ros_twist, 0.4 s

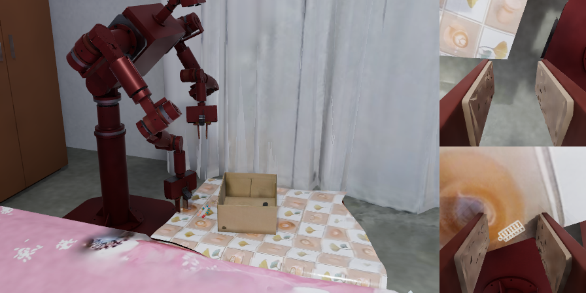R 229 -182 12, 0 1 -100, -37 -93 -1, 32. L 193 151 211, 12 -23 -97, -94 -33 -4, 27. Camera 959 -1740 905, -32 88 -34, 94 34 0

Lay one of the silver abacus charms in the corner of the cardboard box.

right_twist: {linear: {x: -0.003, y: -0.004, z: 0.001}, angular: {x: -0.01, y: 0.00, z: 0.01}}
right_gripper: {position: 0.015}
left_twist: {linear: {x: 0.000, y: 0.000, z: 0.000}, angular: {x: 0.00, y: 0.00, z: 0.00}}
left_gripper: {position: 0.026}
